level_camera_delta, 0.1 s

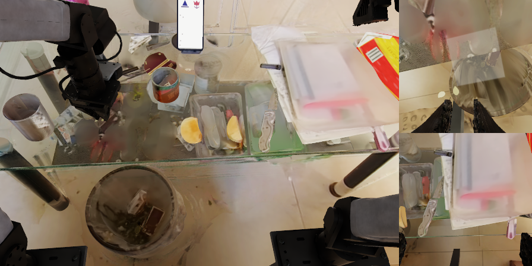R 301 250 382, -1 88 48, 100 -1 5, 94. L -201 530 386, 0 100 -2, 98 -1 -17, 20. Camera 558, 4 84 54, 100 -5 0

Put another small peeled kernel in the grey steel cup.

R500500500 L487478501502531500501
